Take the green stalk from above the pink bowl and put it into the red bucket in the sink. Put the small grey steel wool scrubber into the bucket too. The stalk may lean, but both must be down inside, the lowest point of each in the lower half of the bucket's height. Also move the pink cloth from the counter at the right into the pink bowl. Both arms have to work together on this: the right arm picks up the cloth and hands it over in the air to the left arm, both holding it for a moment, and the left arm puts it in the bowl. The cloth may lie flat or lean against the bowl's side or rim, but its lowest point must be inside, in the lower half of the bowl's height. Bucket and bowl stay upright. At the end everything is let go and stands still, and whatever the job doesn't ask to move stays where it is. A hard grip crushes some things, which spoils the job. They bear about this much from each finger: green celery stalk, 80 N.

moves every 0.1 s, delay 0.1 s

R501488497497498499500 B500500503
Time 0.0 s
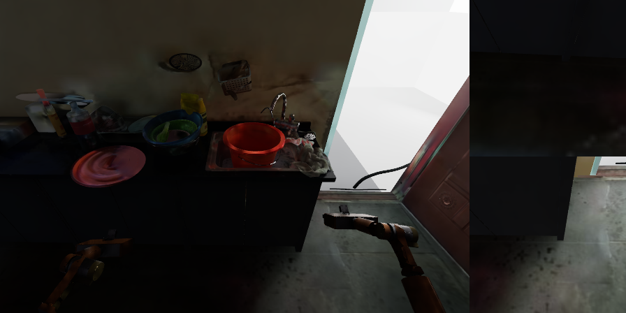C535 R603687403496568574600504501084e613650266 L385701383500570571600498502084e383652246 E500536

R503474494495496499500 L499502498
R503456492493493498500 L500503497
R505446489490491497500 L500502498
R505439489490491497500
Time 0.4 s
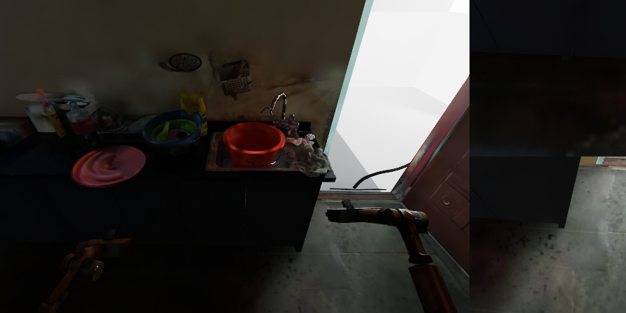C535 R603673398492577563599502511084e618647275 L385701383500570571600498502084e383652246 E500536

R505439488489491497500
R505439489489490497500
R505438489489490497500
R504440489490491497500
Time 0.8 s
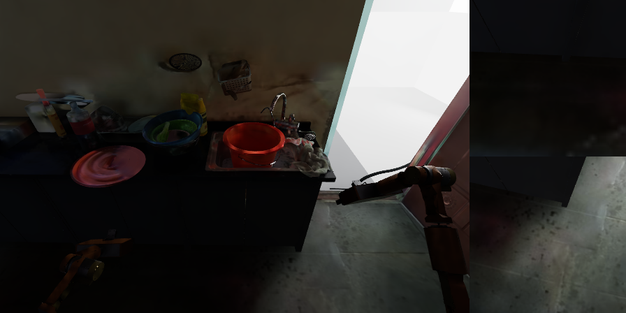C535 R605648392488588546597501525084e625638294 L385701383500570571600498502084e383652246 E500536

R504442490490491497500
R503456493493493497500
R503469496496495498500
R501486497498498500500
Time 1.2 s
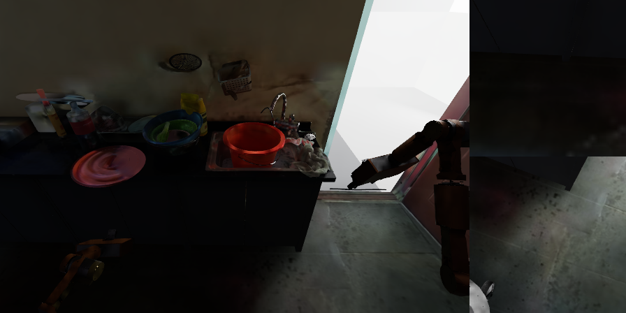C535 R606629389487593535594500535084e628627310 L385701383500570571600498502084e383652246 E500536

R501497499
hold
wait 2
L502497503e498500504
L507487512500500497500e493498513
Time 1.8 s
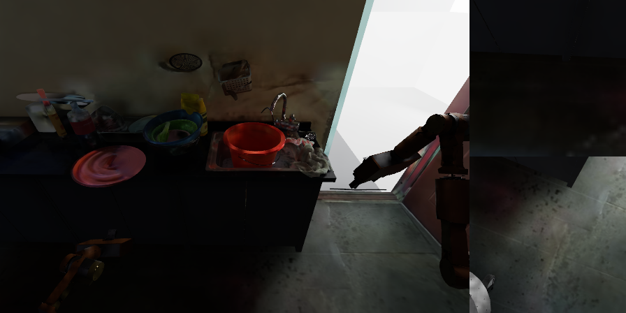C535 R606628389487593535594500535084e628625312 L385701383500570571600498502084e383652247 E500536

L513474523499501494500e486496526
L519461532499502492500e479493539
L524450535498503491500e473488548
L528442533496504491500e469482556
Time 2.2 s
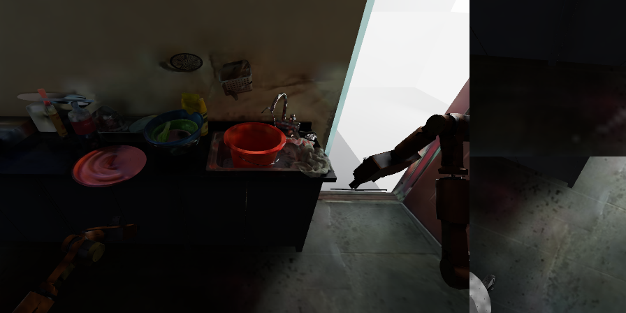C535 R606628389487593535594500535084e628625312 L392689392508571569599488501084e376649259 E500536

L531436528494505492500e467475561
L530434520492506493500e465467563
L525434509490507496500e464460562
L517438497488506500500e464453559
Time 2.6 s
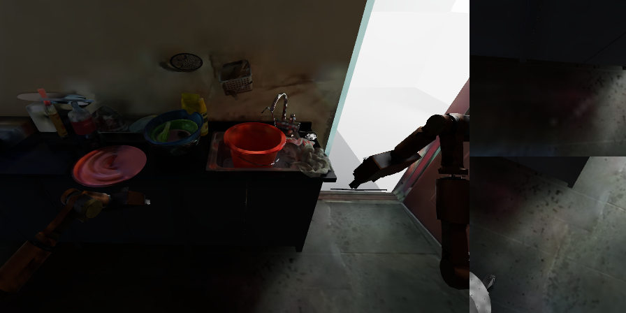C536 R606628389487593535594500535084e628625312 L406660401524578558597475495084e360635286 E500536

L508443487487505503500e465448554
L496448478486504506500e466444547
L486454472485502509500e469443539
L478459470486501511500e472444532
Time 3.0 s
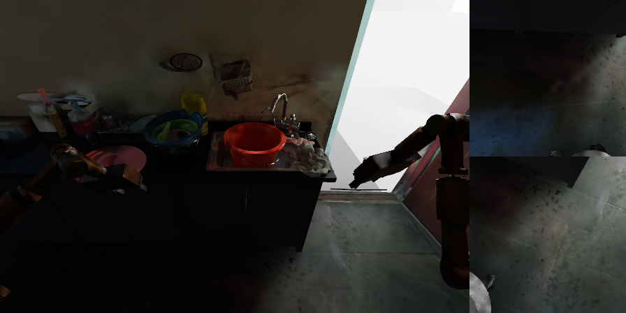C536 R606628389487593535594500535084e628625312 L407641393521589540598479495084e348617304 E500536

L473464469487499512500e475448523
L471469470489498511500e478455516
L473474475491498510500e482464510
L478482481493498508500e487473506
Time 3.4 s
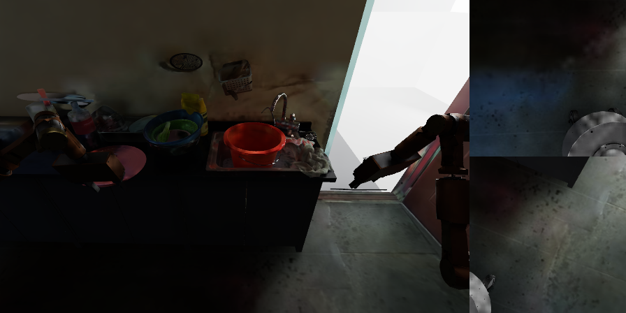C536 R606628389487593535594500535084e628625312 L395627379504598521600496499084e337596314 E500536

L487489489496499504500e492485502
L495495496e496495500
hold
hold
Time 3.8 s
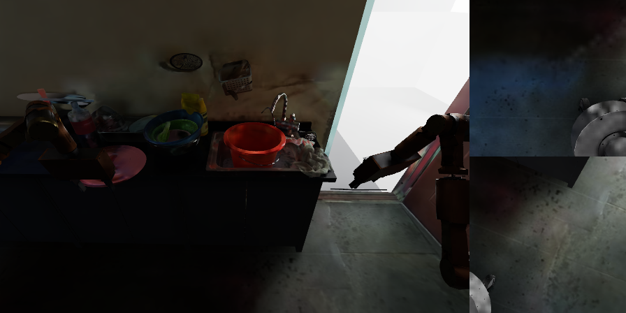C536 R606628389487593535594500535084e628625312 L392624376501598517600499500084e335591315 E500536

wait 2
B505499500
B510499500
B514498500
B518498500
B519498500
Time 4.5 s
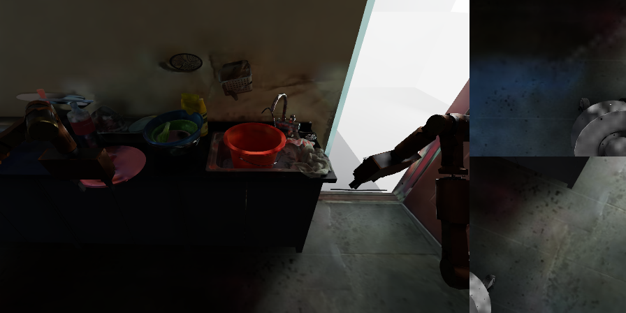C536 R606628389487593535594500535084e628625312 L392624376501598517600499500084e335591315 E500536

B519498500
B519498500
B519497500
B519497500
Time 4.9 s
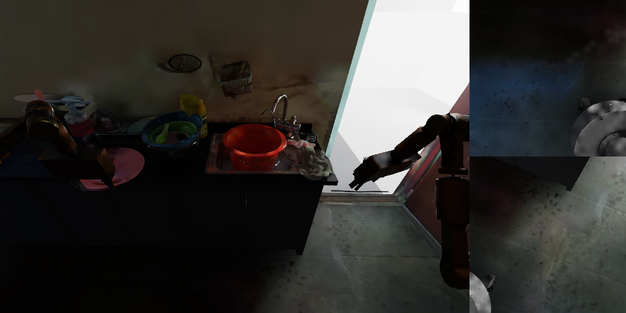C536 R610628389487593535594500535084e631626312 L395624377501598517600499500084e338591316 E500536

B519497500
B519497500
B519498500
B519498500
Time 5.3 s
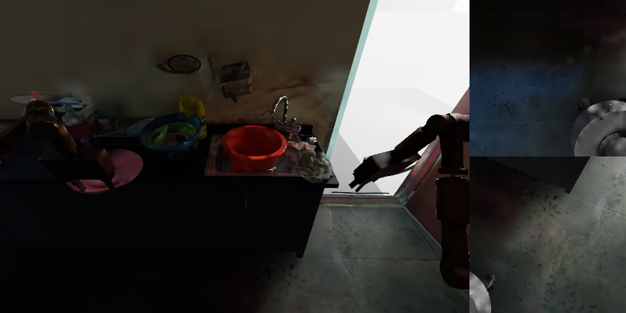C535 R606628393487593535593500536084e629625316 L392624378500598517600499501084e336591317 E500536

B519498500
B519498500
B519497500
B519497500
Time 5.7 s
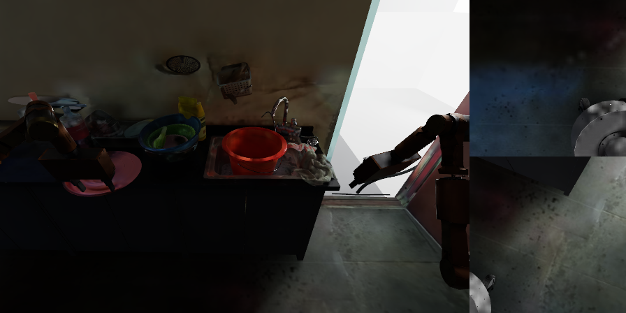C536 R605628391487593535594500534084e626626313 L391624380501598517600499499084e333591320 E500536

B519497500
B519497500
B519498500
B519498500
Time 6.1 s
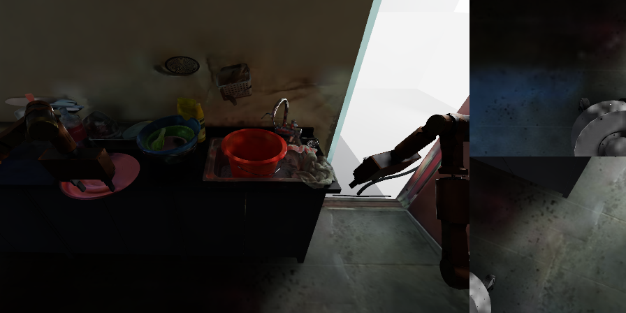C536 R607629390487593535594500535084e629626312 L393624376501598517600499500084e336591315 E500536

B519498500
B519498500
B519497500
B519497500
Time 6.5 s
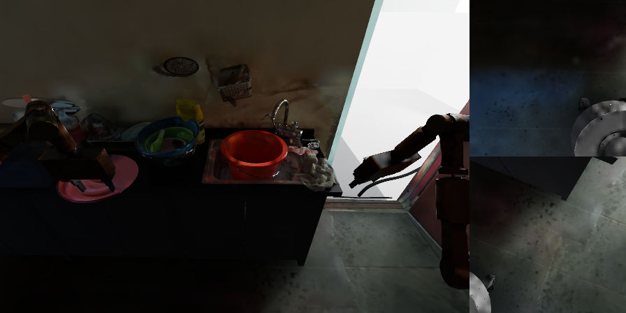C535 R606627390487593535594500534084e628624312 L392623378501598517600499500084e334590317 E500536

B519497500
B519498500
B519498500
B519498500
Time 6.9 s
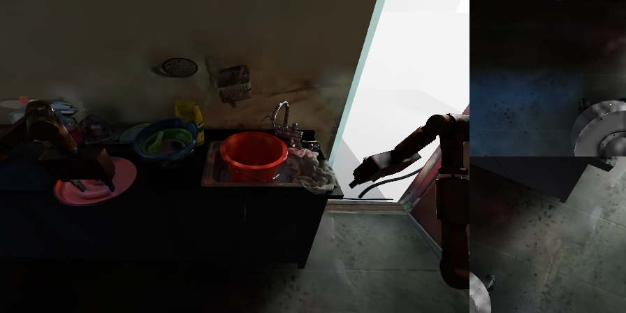C535 R609627391487593535594500534084e630624314 L394622380501598517600499499084e337589319 E500536

B519497500
B519497500
B519497500
B519498500
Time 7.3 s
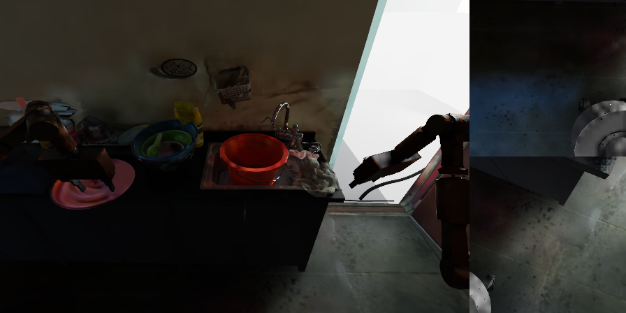C535 R604628392487593535594500534084e625625315 L390624382501598517600499499084e332591321 E500536

B519498500
B519498500
B519497500
B519497500
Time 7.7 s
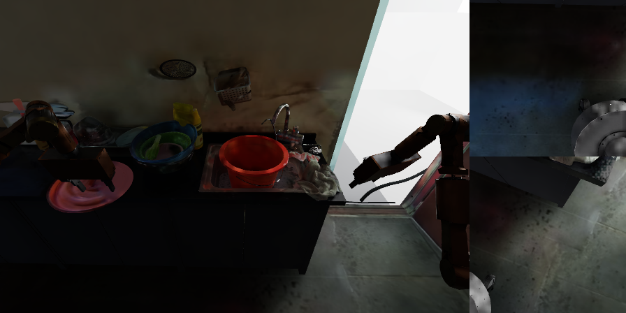C536 R605634389487593535594500534084e627631311 L391630377501598517600499500084e334597316 E500536

B519497500
B519498500
B519498500
B519498500
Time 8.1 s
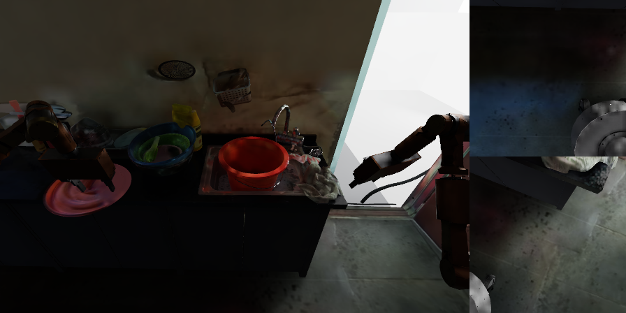C536 R606632394487593535594500535084e628629317 L392628382501598517600499500084e335595321 E500536

B519498500
B519497500
B519497500
B519497500
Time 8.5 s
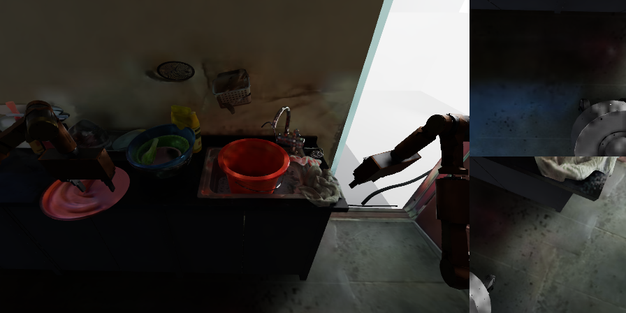C535 R604628388487593535594500535084e626626311 L390624376501598517600499500084e333591315 E500536

B519497500
B519498500
B519498500
B519498500
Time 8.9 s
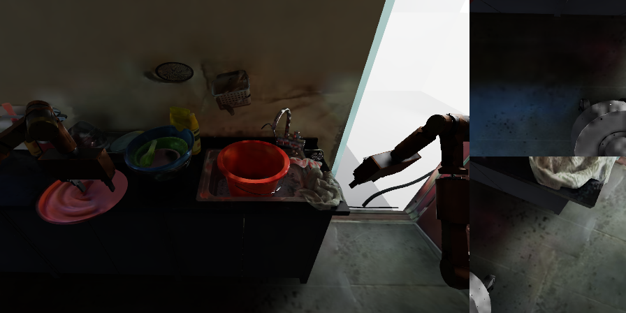C536 R607633391487593535594500534084e628630314 L392629379501598517600499500084e335596318 E500536

B519498500
B519497500
B519497500
B519497500
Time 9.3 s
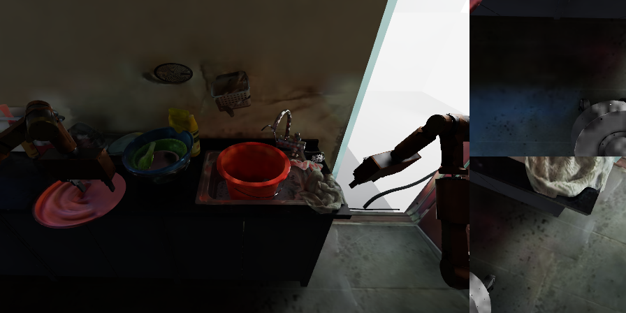C535 R611625391488593535595500532084e630622314 L396621384501598517600499498084e337588324 E500536

B519498500
B519498500
B519498500
B519497500
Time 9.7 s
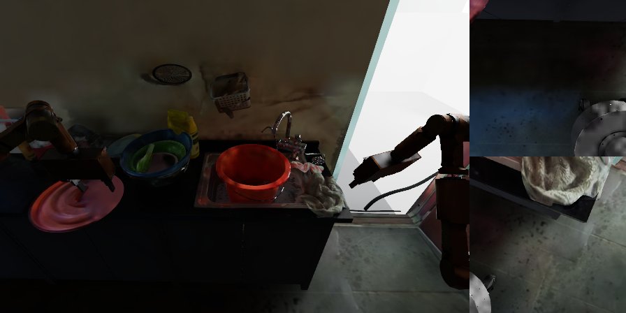C536 R605630392487593535594500535084e627628315 L391626379500598517600499501084e334593317 E500536

B519497500
B519497500
B519498500
B519498500
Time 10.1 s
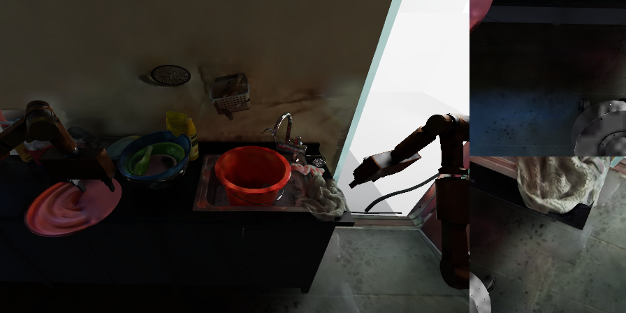C536 R605629392487593535594500535084e627626315 L391625380501598517600499500084e333592319 E500536

B519498500
B519497500
B519497500
B519497500
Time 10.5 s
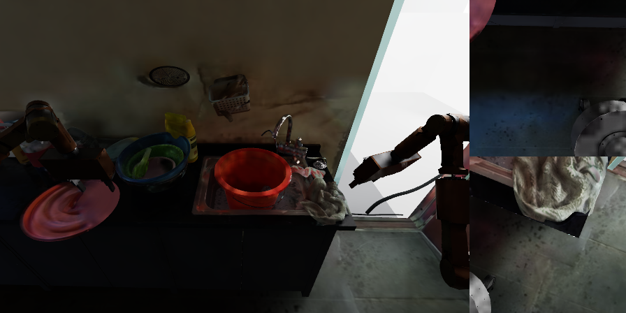C536 R608632389487593535594500533084e629629311 L394628379501598517600499499084e336595319 E500536

B519498500
B519498500
B519498500
B519498500
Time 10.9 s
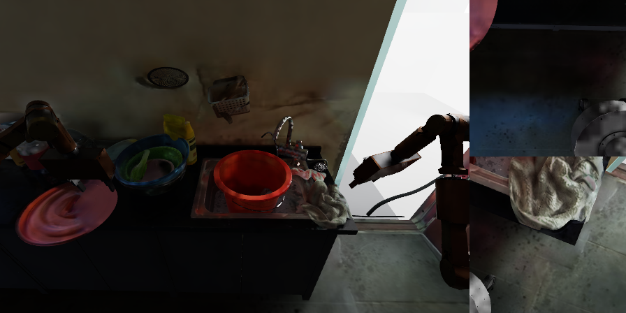C536 R605627390487593535594500533084e626624313 L390623381501598517600499499084e332590320 E500536

B519497500
B519497500
B519497500
B519497500
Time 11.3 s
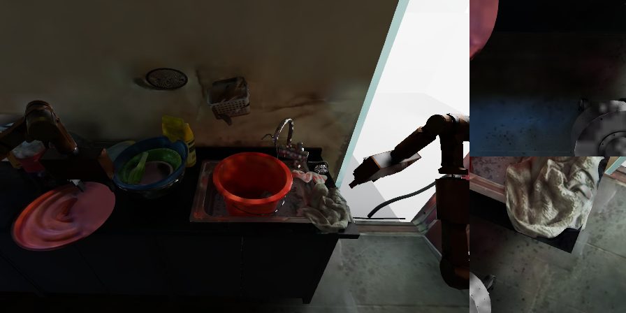C536 R607627391487593535594500534084e628624313 L393623380501598517600499500084e335589319 E500536

B519498500
B519498500
B519498500
B519498499
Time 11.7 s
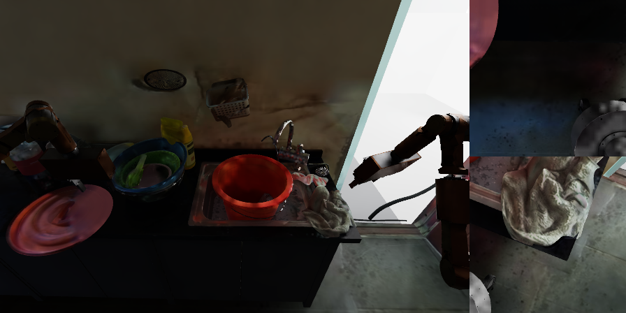C536 R607631391487593535593500536084e629628314 L392627377500598517600499501084e336593316 E500536

B519497500
B519497500
B519497500
B519498500
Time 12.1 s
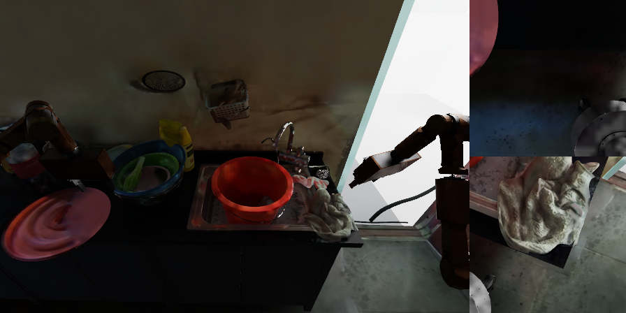C536 R606630389487593535594500534084e627627311 L392626378501598517600499499084e334593317 E500536

B519498500
B518498500
B518497500
B519497500
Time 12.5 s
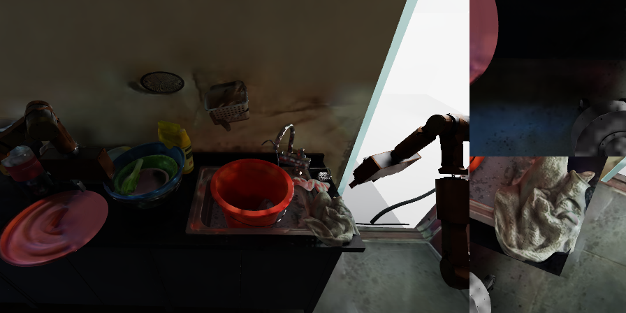C535 R605627390487593535594500534084e626625313 L391623380501598517600499499084e333590320 E500536

B519497500
B519498500
B519498500
B519498500
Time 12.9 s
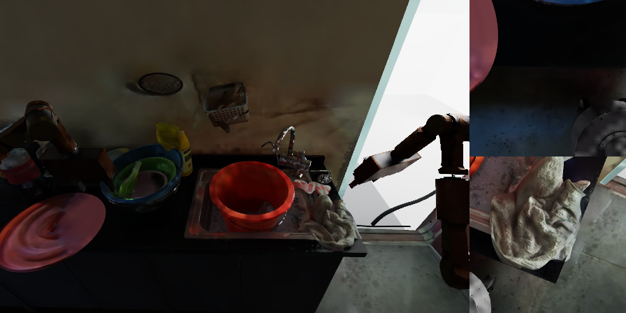C536 R608625391487593535594500535084e630623314 L394621379501598517600499500084e337588319 E500536

B519497500
B519497500
B519497500
B519498500
